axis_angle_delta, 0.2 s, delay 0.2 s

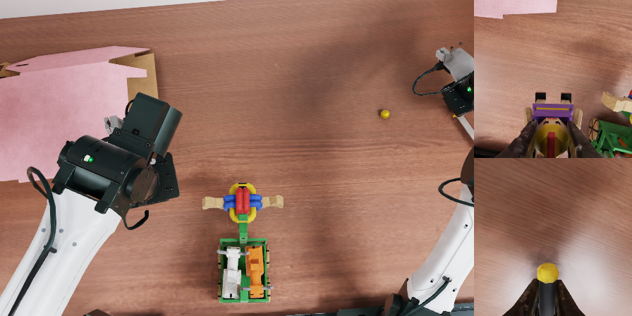R 433 -466 27, 11 -4 -99, 36 -93 8, 11. L 241 158 230, 24 6 -97, 16 -99 -2, 18. Camera 38 20 909, 33 -1 -94, -7 -100 -1

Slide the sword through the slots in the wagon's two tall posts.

right position: 1.3 -0.7 2.6; rotation: -0.48 -0.88 0.00 4.2; gripper: 0.0
left position: 0.4 -4.9 1.3; rotation: 0.04 -0.50 -0.87 4.0; gripper: 0.0
